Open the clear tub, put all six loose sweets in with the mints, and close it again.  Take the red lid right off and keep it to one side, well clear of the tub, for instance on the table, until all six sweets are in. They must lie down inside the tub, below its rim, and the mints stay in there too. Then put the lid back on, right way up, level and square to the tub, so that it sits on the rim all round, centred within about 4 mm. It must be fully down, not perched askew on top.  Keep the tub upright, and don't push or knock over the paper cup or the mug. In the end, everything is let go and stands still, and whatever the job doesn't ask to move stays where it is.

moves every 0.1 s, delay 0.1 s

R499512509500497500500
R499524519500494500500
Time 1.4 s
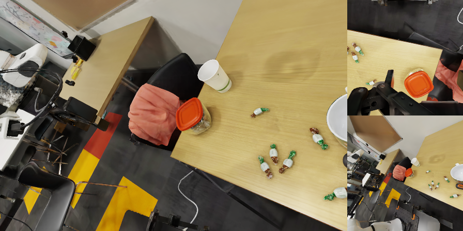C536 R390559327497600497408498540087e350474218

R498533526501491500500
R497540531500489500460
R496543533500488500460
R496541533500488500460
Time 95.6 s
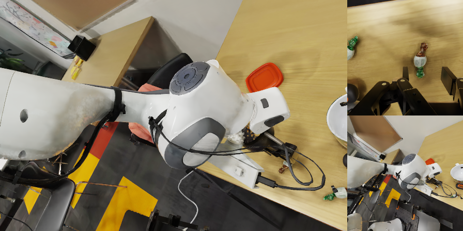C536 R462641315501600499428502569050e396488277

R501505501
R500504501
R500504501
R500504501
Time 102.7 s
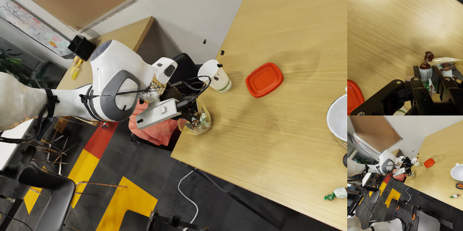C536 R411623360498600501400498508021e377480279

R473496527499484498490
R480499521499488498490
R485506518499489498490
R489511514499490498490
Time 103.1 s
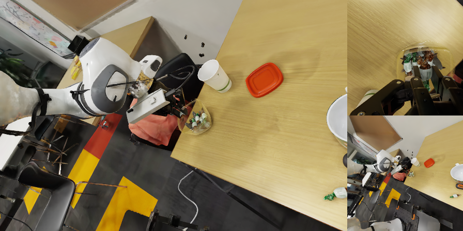C536 R402621368498600501400498496021e375481280

R491514513498490498490
R493514512499491498490
R494512512499492498490
R495511511499493498490
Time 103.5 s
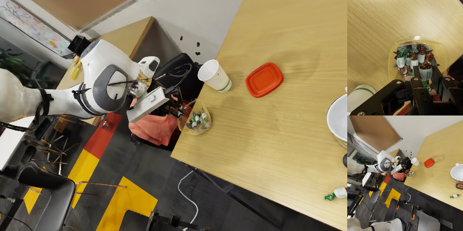C536 R399623370498600500401498489021e375482283

R495510510499493498490
R495509510499494498490
R495509510500494498490
R497508508500494498490
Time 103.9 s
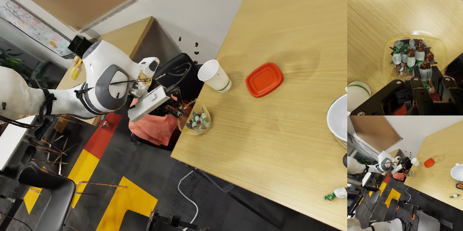C536 R397624373498600500401498486021e375483285

R499507506500495498490
R501506504500496498490
R501505504500497497490
R501505504500497497490
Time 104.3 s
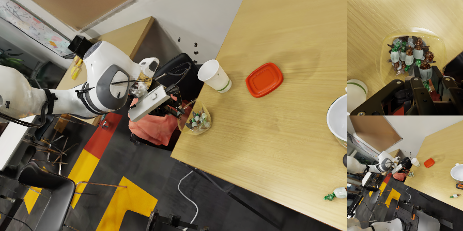C536 R396625373498600500401498483021e375484286

R501504504500498498490
R501503503
R502502502
R503501501
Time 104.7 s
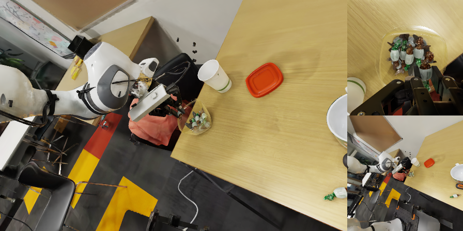C536 R396626374499600500402499480021e375485287

hold
hold
hold
hold
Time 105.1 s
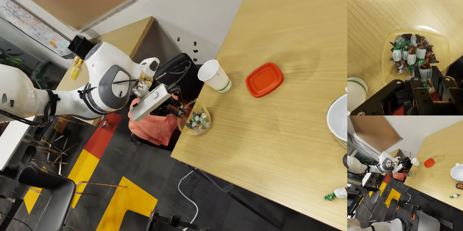C536 R397626374500600500402500481021e375485287

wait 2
R499510500
R500518501
R500525502
R500523502
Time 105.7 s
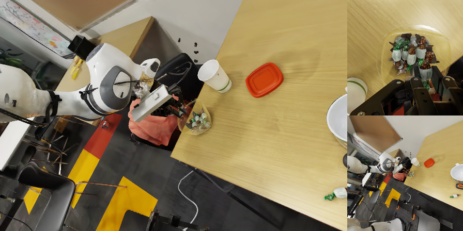C536 R397628375500600500402500481021e376486288

R501521501
R501517501
R501514501
R501512501
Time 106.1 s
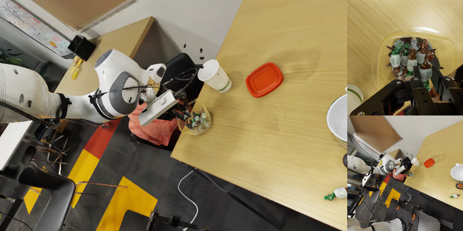C536 R397634374500600500402499481021e377489292

R500511501
R500511500
R500511500
R501509500
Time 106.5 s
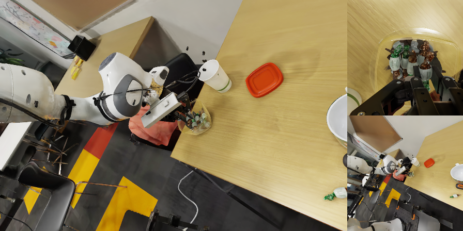C536 R396637374500600500402500481021e377490293

R501507500
R501504501
R501502501
hold
